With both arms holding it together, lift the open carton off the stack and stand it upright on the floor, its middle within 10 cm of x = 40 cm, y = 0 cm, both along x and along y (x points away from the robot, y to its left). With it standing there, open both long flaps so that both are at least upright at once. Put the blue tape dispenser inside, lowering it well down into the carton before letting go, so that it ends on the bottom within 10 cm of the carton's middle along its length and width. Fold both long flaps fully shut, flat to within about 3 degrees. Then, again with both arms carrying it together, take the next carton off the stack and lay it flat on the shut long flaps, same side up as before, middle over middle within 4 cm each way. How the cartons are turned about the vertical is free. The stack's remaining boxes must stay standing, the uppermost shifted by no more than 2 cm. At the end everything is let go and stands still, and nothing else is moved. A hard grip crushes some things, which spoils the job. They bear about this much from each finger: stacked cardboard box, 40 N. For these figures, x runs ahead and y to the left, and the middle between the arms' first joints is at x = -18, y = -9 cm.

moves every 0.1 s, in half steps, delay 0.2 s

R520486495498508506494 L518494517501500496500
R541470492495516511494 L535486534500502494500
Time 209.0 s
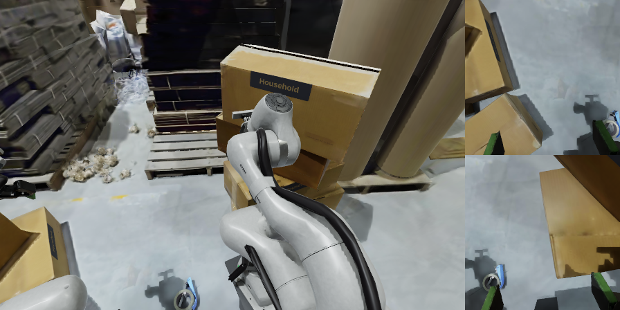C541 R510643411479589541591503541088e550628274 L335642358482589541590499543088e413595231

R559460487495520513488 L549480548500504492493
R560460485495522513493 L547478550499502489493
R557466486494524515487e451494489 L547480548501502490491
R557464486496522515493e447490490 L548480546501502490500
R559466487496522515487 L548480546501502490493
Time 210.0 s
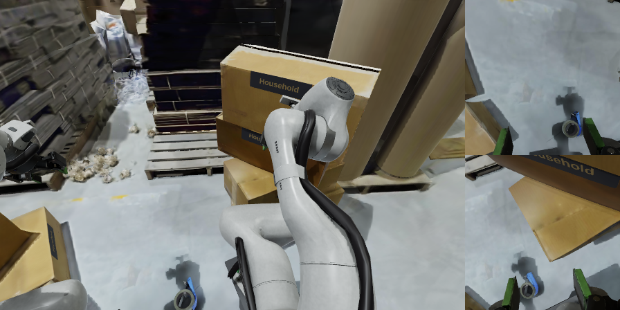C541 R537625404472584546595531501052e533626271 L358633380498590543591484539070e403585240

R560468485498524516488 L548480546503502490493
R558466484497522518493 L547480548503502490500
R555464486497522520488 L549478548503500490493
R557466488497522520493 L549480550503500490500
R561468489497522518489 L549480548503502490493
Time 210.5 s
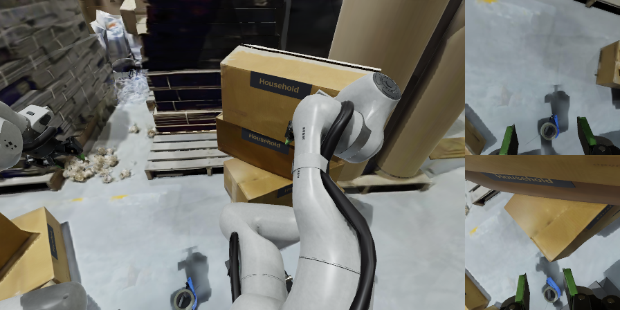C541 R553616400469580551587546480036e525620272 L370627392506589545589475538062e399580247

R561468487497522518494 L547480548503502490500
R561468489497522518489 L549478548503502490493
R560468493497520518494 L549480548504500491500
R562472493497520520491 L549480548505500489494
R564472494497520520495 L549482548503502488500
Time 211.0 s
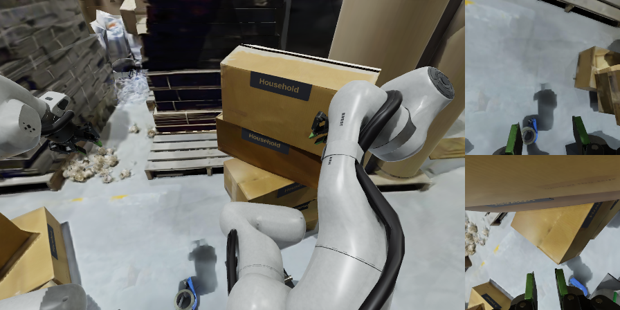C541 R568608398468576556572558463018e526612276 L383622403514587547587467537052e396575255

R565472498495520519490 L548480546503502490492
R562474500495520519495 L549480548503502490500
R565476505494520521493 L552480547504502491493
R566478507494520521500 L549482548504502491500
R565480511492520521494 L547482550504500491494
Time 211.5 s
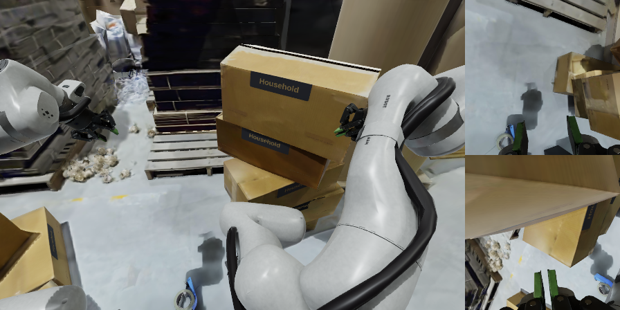C541 R585602397466572560552568448008e529603282 L396618415522584549584458534043e393572264

R565480513492520521500 L549482548503502488500
R566484517492520521495 L549482548503502490494
R565486519492518521500 L549482550503502490500
R563492529492518521500 L551482549504502491493
R562492533491518520500 L549482548505502489500
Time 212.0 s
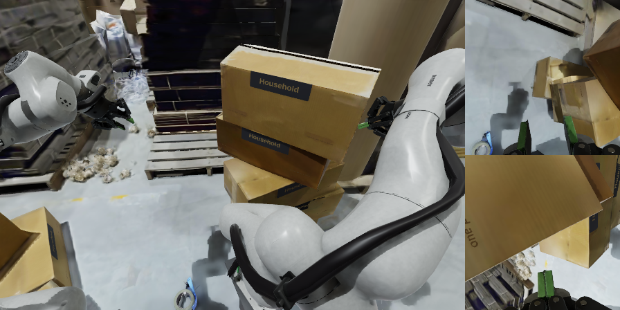C541 R602598400465569563527572436001e536593292 L408614427530580551581450532033e391570274

R561492537491518518500 L549482548504502491494
R557490542489518518500 L549482550503504490500
R552490547489518518500 L551484551503502490494
R549490548489518518500 L549484550503502490500
R548488552488518515500 L551484549504502491494
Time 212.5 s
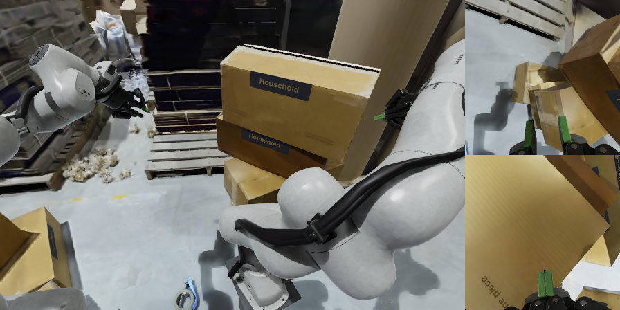C541 R617596410464569563503568427001e545585306 L420610439538576553577442528026e390570285

R546488551488518513500 L549482548504504491500
R541490556489520512500 L547484550505504489494
R539492558491520512500 L551484551503504488500
R536494561491518510500 L551484551503504488493
R533494564492516508500 L551484551504504491500
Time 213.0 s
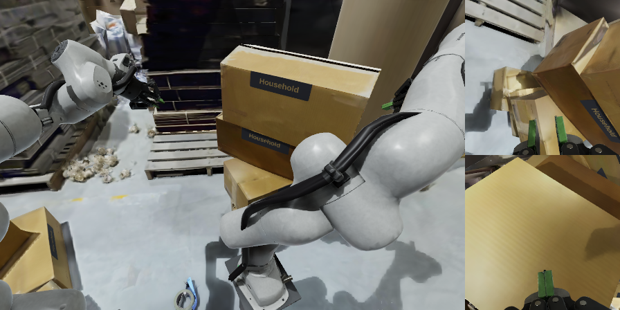C541 R628594424466571562481559422001e553579322 L433606451546570554572435524016e389571298

R526496559493516504500 L549484548505502489495
R522498551495514503500 L549486548505502489500
R511498528498506501500 L551484549505504487495
R504498509 L551484551505504487500
R501498496 L551484551505504487494
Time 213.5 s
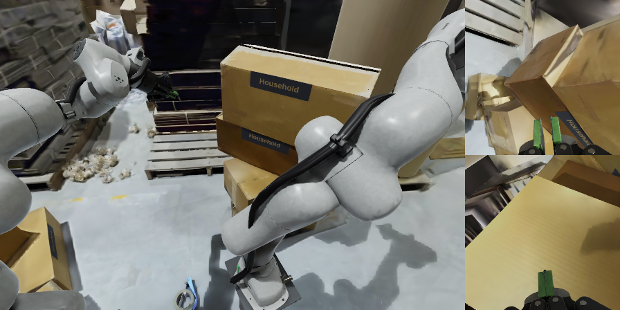C541 R634594438471573562469554422001e557578333 L445603463554563556566427519011e389574311

L549484550505504487500
L551484549506504485500
L549484548508502484500
L551484551509502482495
L549484550508502484500
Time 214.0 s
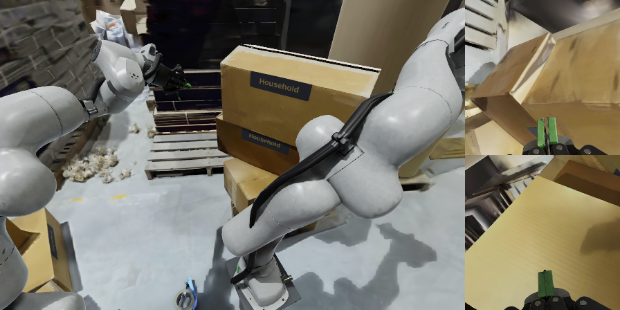C541 R634594437470573562469554421001e557578334 L458599476562553557557419514005e390581324

L529490532507504489500
L524490527507502489500
L523490525505502489500
L527492530507502489500
L520496526506502491500
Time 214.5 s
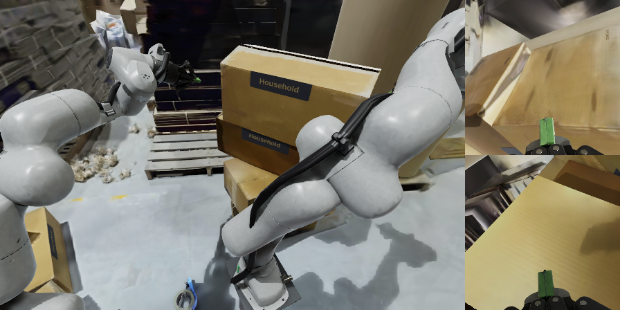C541 R634594437470573562469554421001e557578334 L466597484569543559548412508000e392587334

L514494516504500491500
L515492512504500493500
L513496514503500495500
L513496514503500495500
L512494511503502495500
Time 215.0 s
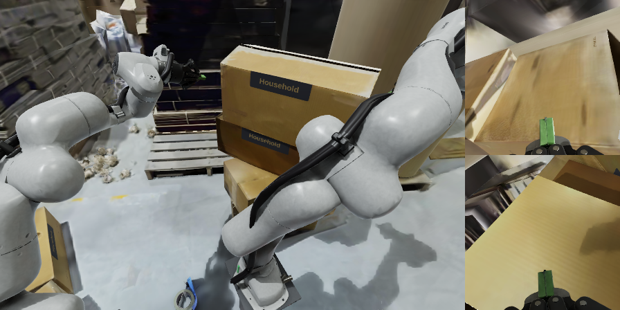C541 R634594437470573562469554421001e557578334 L470596489571536560542409505000e393592339

L512494511503500495500
L510498511503500495500
L507498506
L504498501
hold
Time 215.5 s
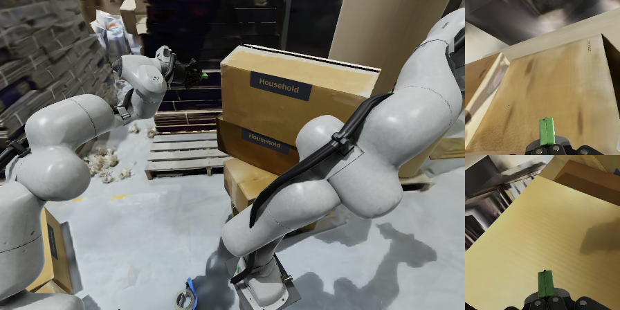C541 R634594437470573562469554421001e558578334 L472596491573532561539408503000e394595342

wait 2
R509502515498508501500 L521496514506500493500
R515502531496514501500 L541494525509500488500
R519504544494516500500 L556498538512500485500
R519504544494518500500 L556498538512500485500
R522502543496520501500 L552490532512500485500
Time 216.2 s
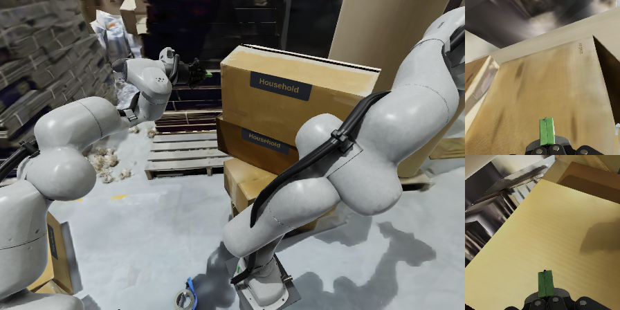C541 R636594443474574562463551423001e558578337 L479596495575525562533406498000e398601346

R518502542496518501500 L547492527510500486500
R511504530496510501500 L531494516506500491500
R499502520496506501500 L522496504
R492500514 L520494493
R491500512 L519496491
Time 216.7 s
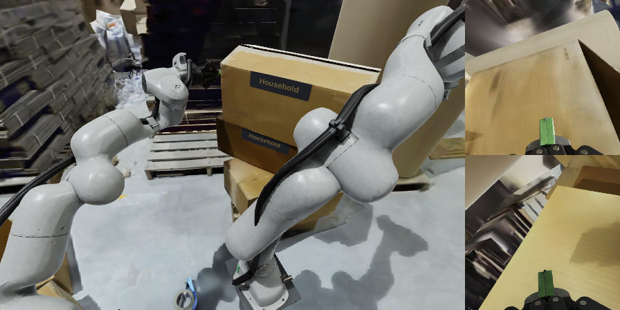C541 R639594451480576562453548426001e558578342 L489595501576513563524403491000e406614353

R489502512 L514502493
R490502508 L510502494
R492502506 L508502494
R492502506 L510498492
R492502506 L510500492
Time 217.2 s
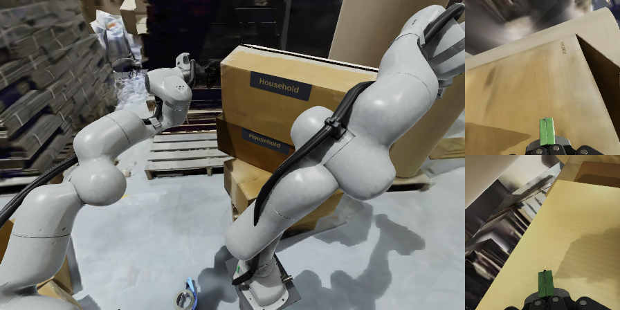C541 R635594454481576561452547426001e557577343 L493595499576513563524403491000e408614352

R492502506 L510500492
R492502508 L510500492
R490500508 L515500489
R490500508 L518500488
R490500508 L518500488
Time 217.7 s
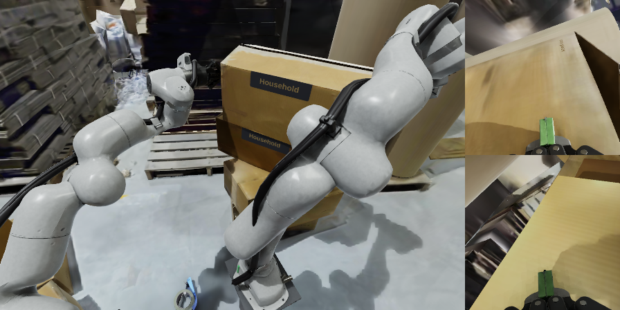C541 R634594455481577562452548426001e555576343 L494595498576513564524403492000e408612352

R490502508 L518500488
R490502508 L518500488
R490502508 L518500488
R490500508 L518500488
R490500508 L518500488
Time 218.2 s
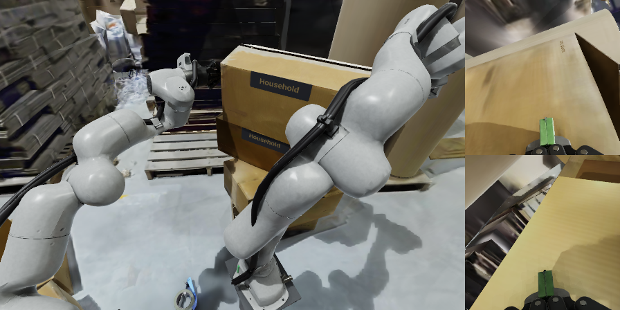C541 R634594455482577562452548426001e554576343 L494595498575513564524403492000e408612351

R490500508 L517500490
R490500508 L517500490
R490500508 L517500490
R490500508 L517500490
R490500508 L517500490
R490500508 L517500490
R490500508 L517500490
R487500509 L520500489
R485500511 L520500489
R483486510 L518486488
R483474510 L516472488
R477460508 L510458484
R473456507 L505456481
R465462505501496502500 L499464479
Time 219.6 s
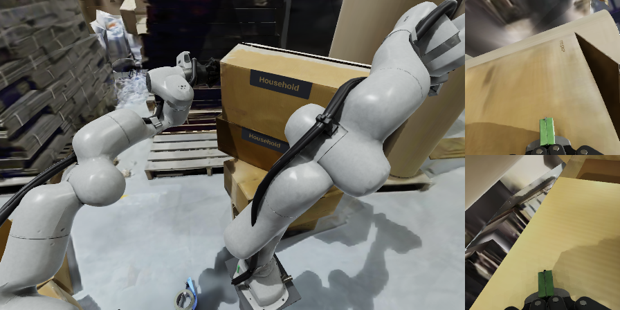C541 R633591455483577562452548427001e554575344 L493590498575513564524403491000e407611351

R463468507 L496472476
R471484507 L503484480
R481492508 L515494483
R485496509 L521498489
R485494509 L521496489
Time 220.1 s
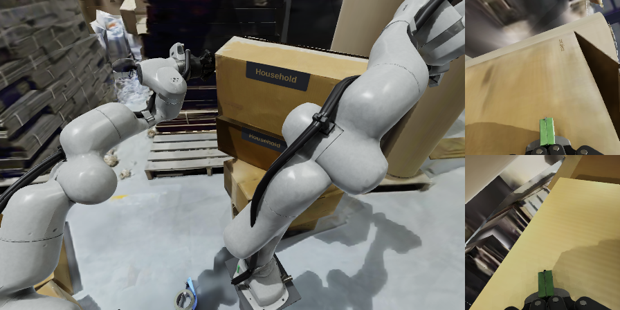C541 R630585455482577562453548426001e553575344 L489585496575514564524403492000e405607349

R485494511 L520492489
R485494509 L520494489
R485494509 L520494489
R485494509 L520494489
R485494509 L520494489
R485494509 L520494489
R485494509 L520494489
R485494509 L520494489
R485494509 L520494489
R475488510501496502500 L506488483498504499500
R463480509501494502500 L495480480
R444474510501492504500 L475474471496502501500
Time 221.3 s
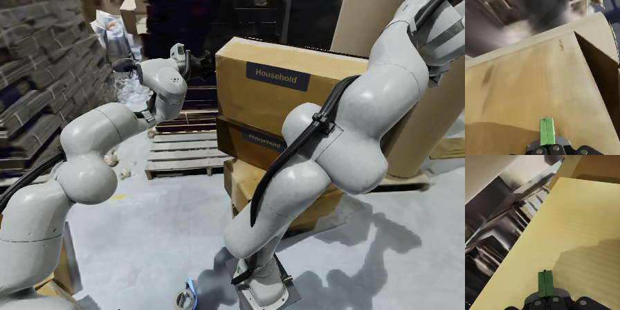C541 R629585455482577562453548426001e552575344 L489585496575514564524403492000e403605348

R437472510501492504500 L465474466495502503500
R430474515501492504500 L457476466493502502500
R429474517501492502500 L457476468493502502500
R427474518503492505500 L454478471493502502500
R427474518503492505500 L456478470493500502500
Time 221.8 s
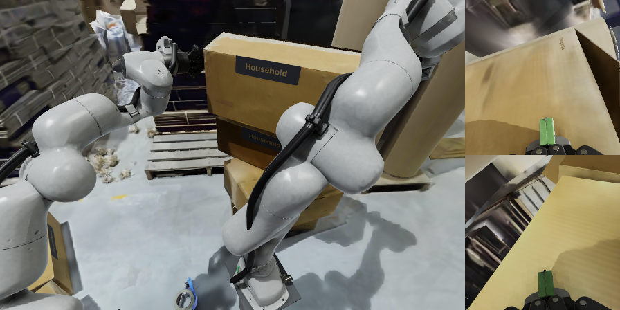C541 R617579457478577560457548424001e549574342 L474579491574518565526404497000e396595342

R427476518503492505500 L456476472494500500500
R427476520501492502500 L456476472494500500500
R427474520501492502500 L455478474493500502500
R427476520501492504500 L455478474493500502500
R425478520501492504500 L455478474494498500500
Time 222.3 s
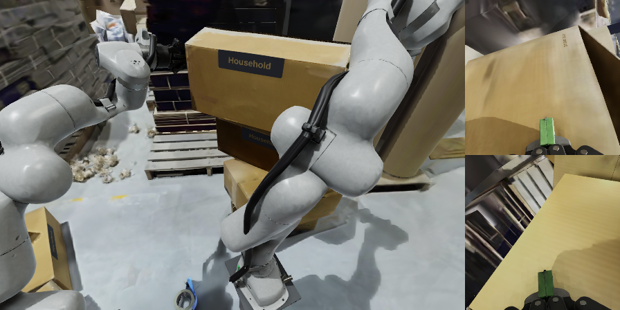C541 R602574461474576560461549422001e547573339 L458574487571523566528404502000e389587333

R425478518501490504500 L455480474494498500500
R423478517503492505500 L453482473494498500500
R423480517503492505500 L456482472494500500500
R422482515501492502500 L453484473494500500500
R424484515501492502500 L456484472494500500500
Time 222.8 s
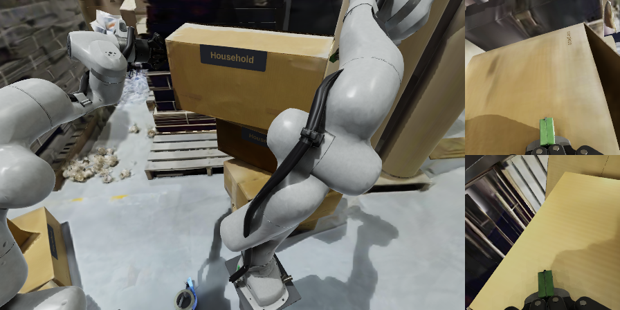C541 R586569465469574559465549420001e545573338 L440569483568527568530405508000e385581326

R422484515501492504500 L454484471496498501500
R420486512501492504500 L454486471496498501500
R421488510501492504500 L454490471494498500500
R421488510503492503500 L454490471494498498500
R421492508503492505500 L456492470496498499500
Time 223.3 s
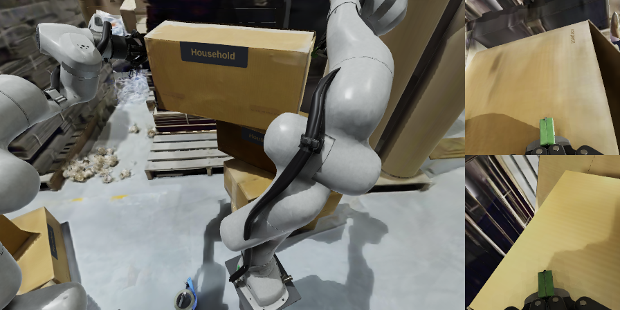C541 R569567468465574557470548418001e544573336 L423567478564532570531406514000e382577318

R422494506501492504500 L457492468496498499500
R420496506501492502500 L457496468496500499500
R418494505501492502500 L455496467496500499500
R419498502501494504500 L457498468496498499500
R421500500501494504500 L459498467496498499500
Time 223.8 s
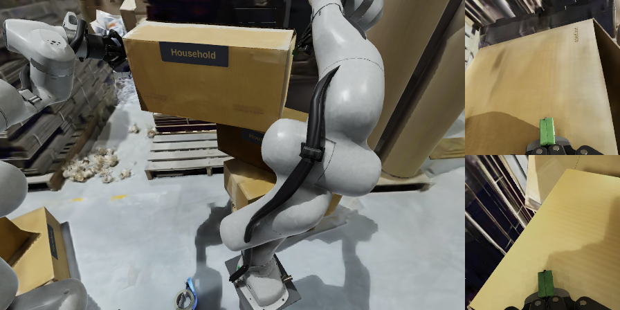C541 R552566469461574555475549417001e543573333 L406566472561534571531407519000e381574311

R421500502501494502500 L457498466498498499500
R419502500501492502500 L457502468496500499500
R420502498501492504500 L459504468496500499500
R422504496501494504500 L459502467498500499500
R420504496501494504500 L457504466498498499500
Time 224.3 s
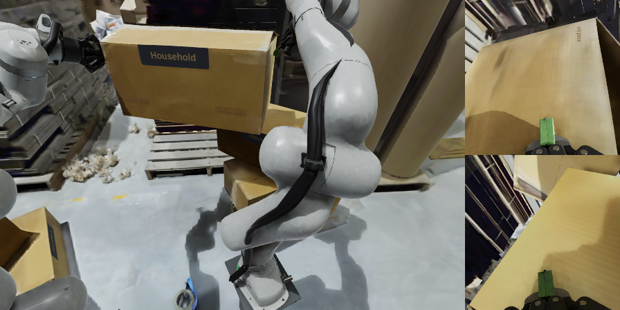C541 R536568470457573553479549415001e542574330 L390568464558538572531408523000e381572304

R420506498501494502500 L458506464497498497500
R420510496501494504500 L459508467497498497500
R420510496501494504500 L459508468
R421510494501492504500 L461508467498498499500
R421510494501492504500 L461510467
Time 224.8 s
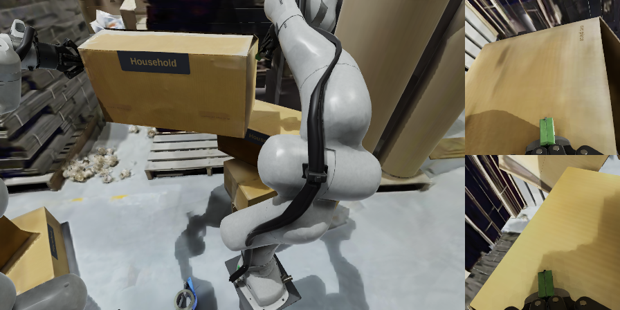C541 R519571469454573551482548414001e541574327 L373571457554539574530408527000e381571299

R421512494501494504500 L461512467498498499500
R421514494501494504500 L461514467497498497500
R422514492501494502500 L461514469498498499500
R422516492501494504500 L463514468498498499500
R422518492501494504500 L463516468
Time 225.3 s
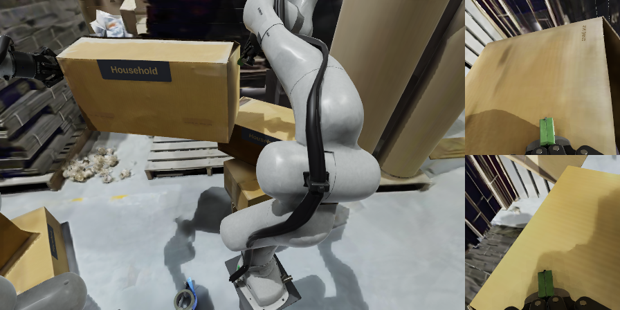C541 R503576468451573548487548413001e540574325 L358576449550542576529409530000e381570295

R422520492501492504500 L463518468499498498500
R423520492501492504500 L465520468497498497500
R424520490501494504500 L464522470
R426524491501494504500 L467524469496500499500
R424526490501494504500 L464526470496498499500
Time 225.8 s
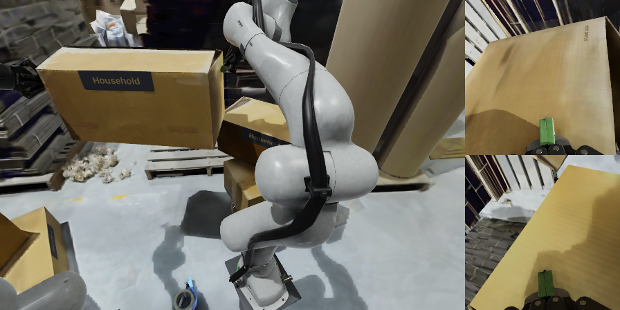C541 R487582467448572546491548413001e539574324 L343582441547544577528410534000e380570293

R425528493501494504500 L468526473
R427530493501494502500 L470528472498498499500
R427532493501494504500 L470532472497498497500
R427532495501494504500 L470532473497498497500
R429536496501492504500 L472536474496500499500
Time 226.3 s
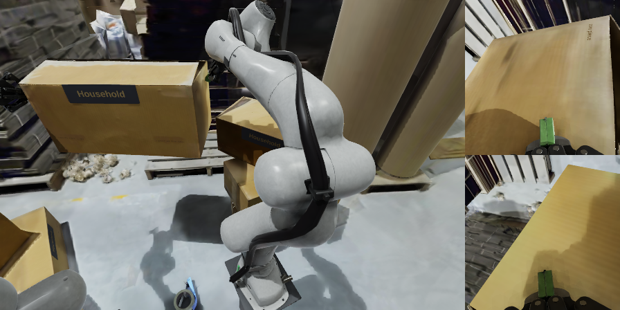C541 R472591465446572544494549413001e538574325 L329591433543546578526411538000e379570291

R429538494501492502500 L473538476496498499500
R433540495501494504500 L477540477496498499500
R435540495501494504500 L476542479496498499500
R435544497501492504500 L478544480495498497500
R436546500499492504500 L480546482495498497500
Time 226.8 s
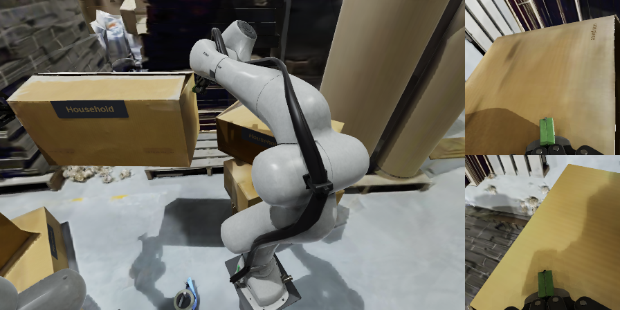C541 R458603465443571541498549413001e537573328 L317603426539549578525413543000e377570291

R438548498499494504500 L482548483496500499500
R441546497501494502500 L484548483496500499500
R443548497501494502500 L485550486496498499500
R445550498501494504500 L487552488494498498500
R446552500501494504500 L490554489495498497500
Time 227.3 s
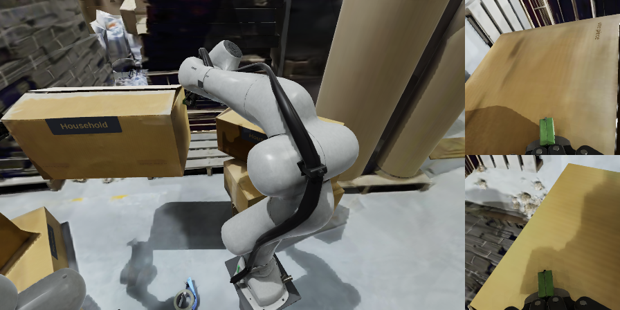C541 R447617466441571538502549413001e534571334 L308617420536553577523415548000e375570292

R449554499501494502500 L492554490495500497500
R451554499499494502500 L492554490497498497500
R454546500499494502500 L498546493497498497500
R465528499 L505528497
R470520496 L508520502499502498500
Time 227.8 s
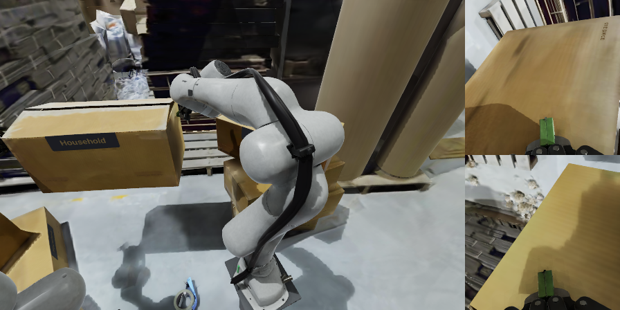C541 R438633467440571536506549413001e531570340 L301633416533557576520418553000e372571294

R472518495501496504500 L510520503
R470524496 L508526500499500498500
R471520499 L510520501
R476508496 L513506505
R479504492499496502500 L515504506
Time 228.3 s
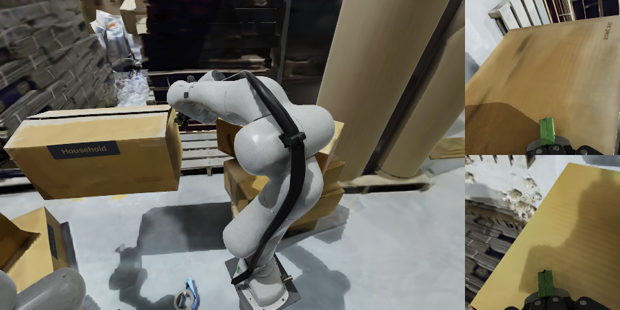C541 R435640468439571535507549413001e528569345 L299640414532558575519419555000e370571295

R479504492 L515506506499502498500
R477508494 L513508505
R476508496 L514508504
R476508496 L514508504
R479502492 L515504504
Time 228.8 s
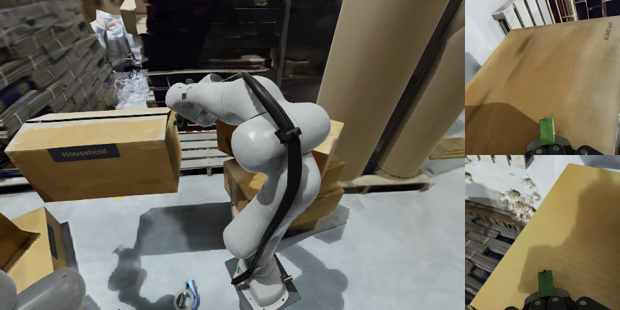C541 R434643469439571535507549413001e527569347 L298642414531559575519419556000e370571295

R481496493 L516496508
R486492492 L518494509
R484492492 L518494509
R484492492 L518494509
R484492492 L518494509
R484494492 L518494509
R484494492 L518494509
R484494492 L518494509
R484494492 L518494509
R484494492 L518494509
R484494492 L518494509
R484494492 L518494509
R484494492 L518494509
R479508492499496502500 L515508506499502498500
R472522495 L510522503
R465542499499494502500 L506544500497500497500
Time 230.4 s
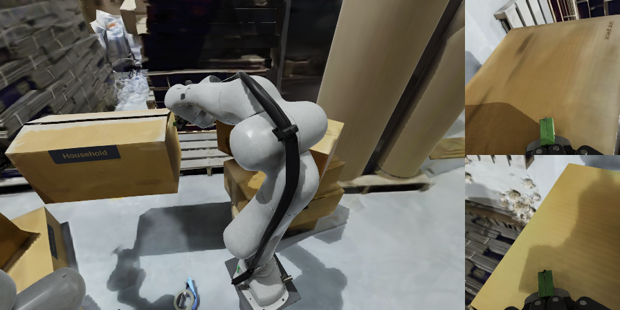C541 R433644469439571535508549413001e525569349 L297644413531559574519419556000e369572296

R462552502 L504552499497498495500
R462556504499494502500 L504556499497498497500
R462556504 L506556502497498497500
R462556504500494500500 L506558502497498497500
R464558505 L508560502497498497500
